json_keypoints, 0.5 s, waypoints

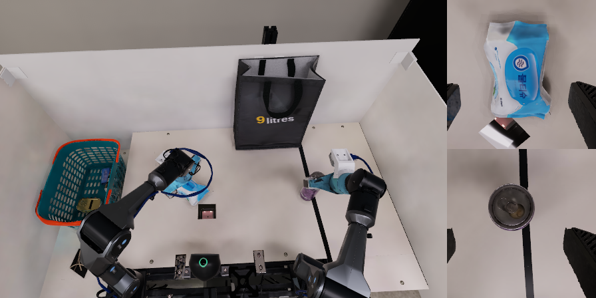R 249 -369 351, 45 -2 -89, -3 -100 0, 94. L 321 112 264, 23 10 -97, 75 -66 11, 94. Camera -87 -21 1114, 54 -2 -84, -5 -100 -1
{"right": {"points": [194.9, -366.6, 458.4, 250.4, -311.4, 351.0, 247.2, -425.7, 351.5]}, "left": {"points": [293.8, 100.4, 379.9, 363.9, 74.7, 269.9, 278.7, 149.6, 257.3]}}

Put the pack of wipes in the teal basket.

{"right": {"points": [200.3, -368.0, 454.8, 256.3, -312.1, 348.0, 253.1, -426.8, 347.8]}, "left": {"points": [293.5, 89.1, 379.2, 363.3, 61.8, 269.3, 279.0, 138.3, 256.5]}}
